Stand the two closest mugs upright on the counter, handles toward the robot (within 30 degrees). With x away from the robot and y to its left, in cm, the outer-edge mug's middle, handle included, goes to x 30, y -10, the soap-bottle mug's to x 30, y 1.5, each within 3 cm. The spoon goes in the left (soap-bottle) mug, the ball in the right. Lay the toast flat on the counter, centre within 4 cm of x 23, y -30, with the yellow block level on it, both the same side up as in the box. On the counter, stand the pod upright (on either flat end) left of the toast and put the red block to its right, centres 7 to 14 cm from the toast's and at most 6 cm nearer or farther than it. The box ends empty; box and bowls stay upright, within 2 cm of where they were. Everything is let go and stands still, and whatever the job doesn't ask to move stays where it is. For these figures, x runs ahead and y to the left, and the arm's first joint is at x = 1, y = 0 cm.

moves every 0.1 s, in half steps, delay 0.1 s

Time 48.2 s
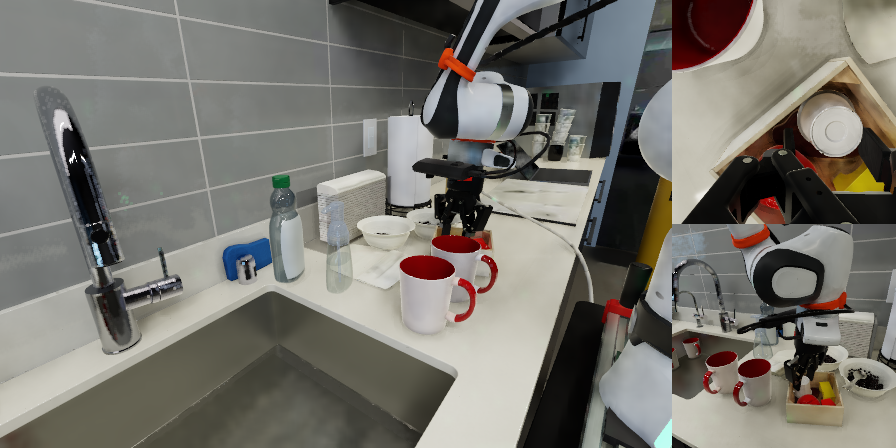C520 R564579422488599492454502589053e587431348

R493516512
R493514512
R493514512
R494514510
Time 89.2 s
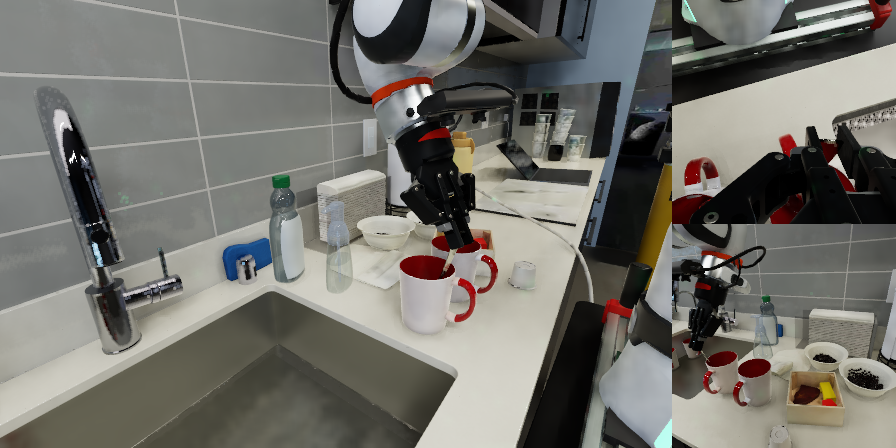C520 R542550357528586458416501445021e593427314

hold
hold
hold
hold
hold
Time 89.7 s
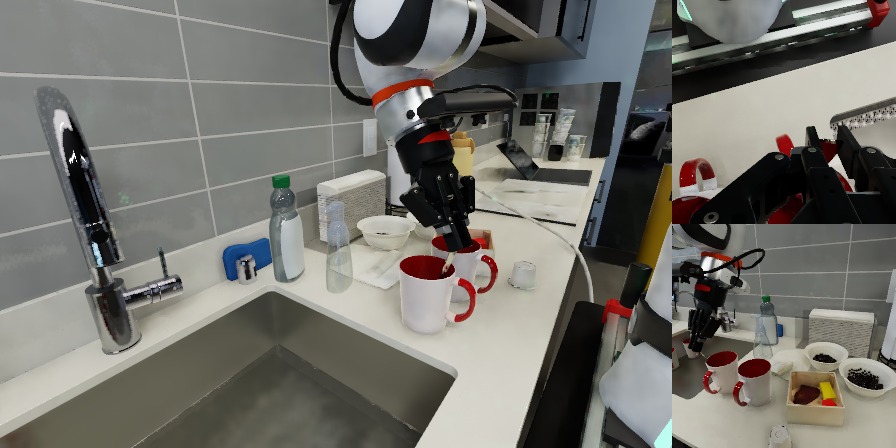C520 R542551357528586457416500446021e593427314

hold
hold
hold
R502496499500500500521
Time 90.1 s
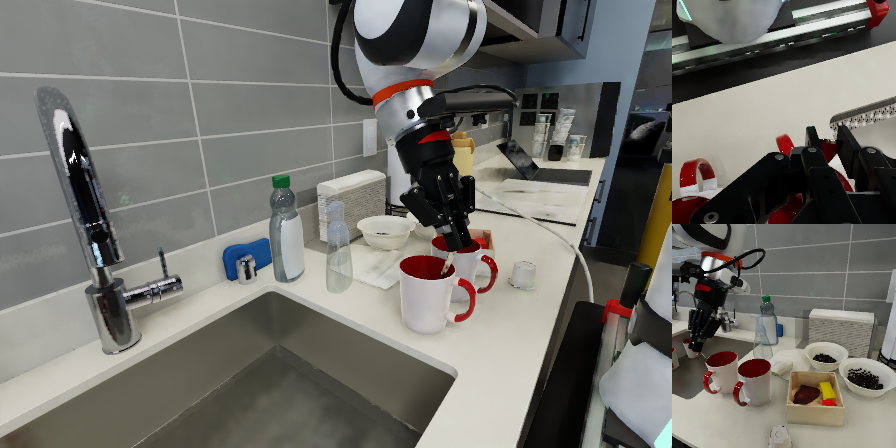C520 R542550357527586457416500446021e593427314

R504494499500500500521
R500464506498500499521
R495432512497498497512
R503416543497490497500
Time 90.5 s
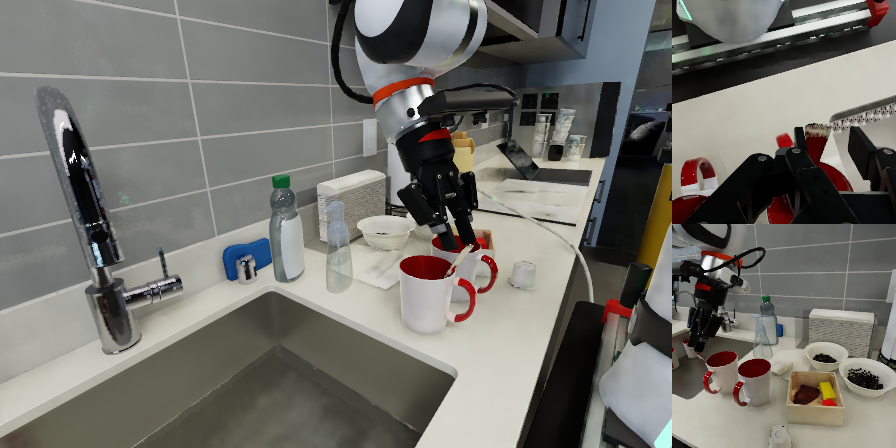C520 R542548357527586457416500446042e594427313

R514412573501480496500
R531440595503472497500
R541472603505470495500
R545496604505468495500
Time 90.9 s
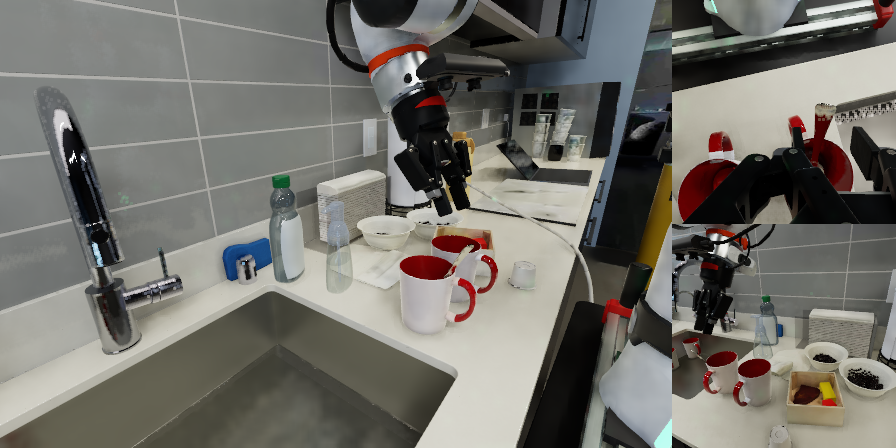C520 R543538367529588463421500438042e595427313

R538506583502474493500
R538514585502472493500
R542518590502470493500
R549520601502466493500
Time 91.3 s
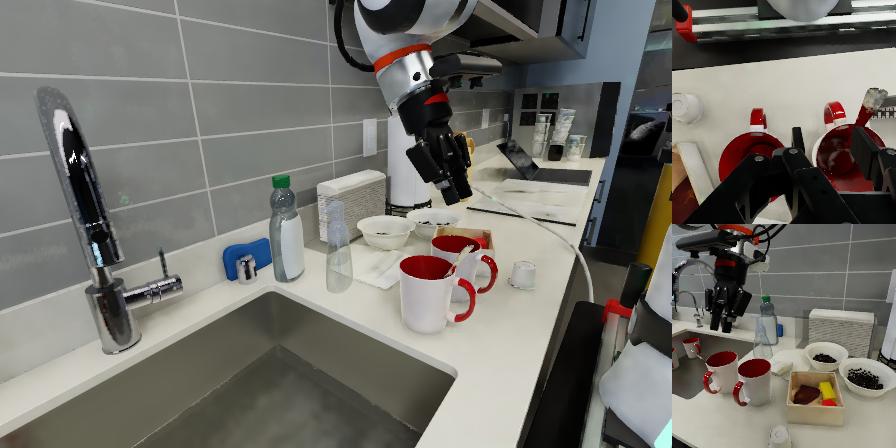C520 R549539378535588469430503428042e594427316

R552526604502464493500
R552530606502464493500
R552532604502464493500
R552536604502464493500
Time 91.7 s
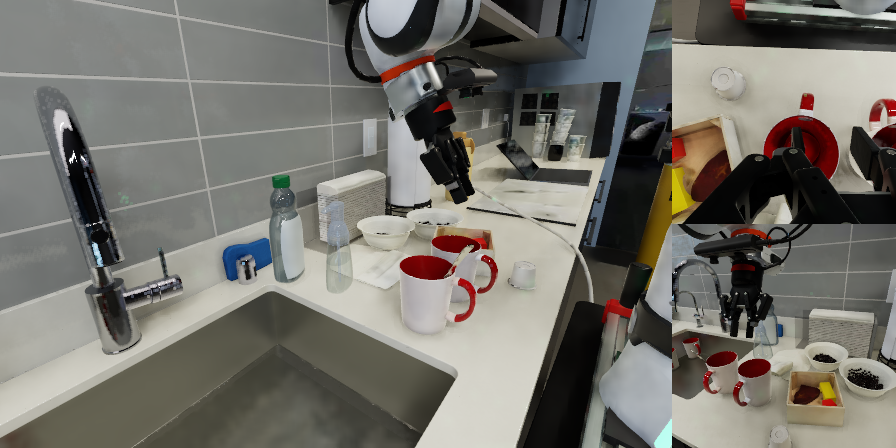C520 R556543390541589477443505418042e592426320

R549538603502462493500
R551540602503462495500
R550544598503462495500
R551548596503464495500
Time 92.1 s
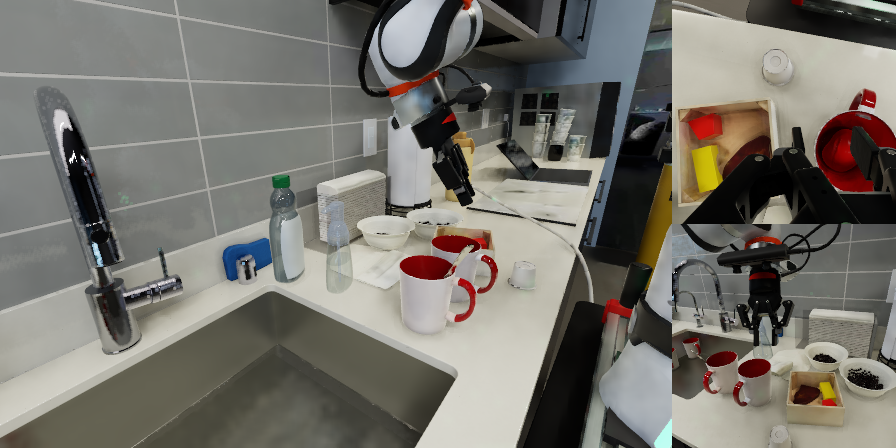C520 R563548403544589487458508410042e590427326

R553552593503464495500
R554554591503462495500
R554556589503462495500
R554556589503462495500
